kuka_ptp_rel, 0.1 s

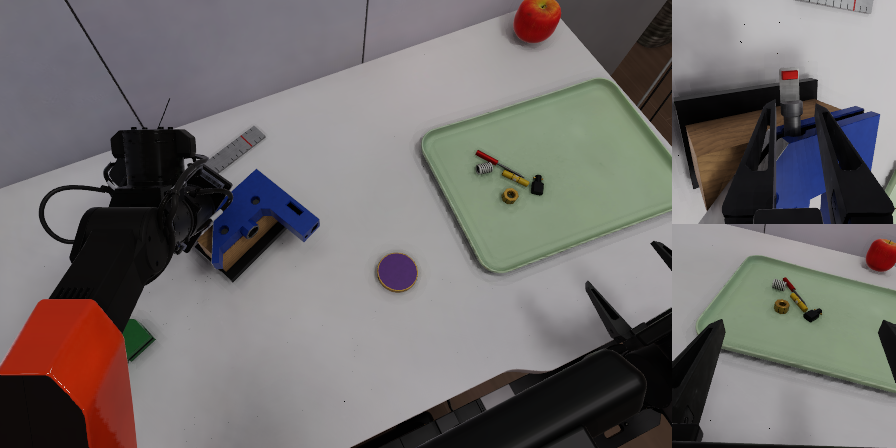R joints 0 1 -1 1 5 -11, 128 -318 120, 100 7 -5, 8 -98 18, 94. L joints -25 118 -92 26 -3 -55, 446 123 85, 49 -30 -82, 37 -78 51, 23. Camera 91 90 687, 38 -17 -91, -40 -92 0

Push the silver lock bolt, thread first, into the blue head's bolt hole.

L: PTP_REL {A1 0.35, A2 0.62, A3 -0.90, A4 0.59, A5 -0.35, A6 0.20}
L: GRIP(24.0)
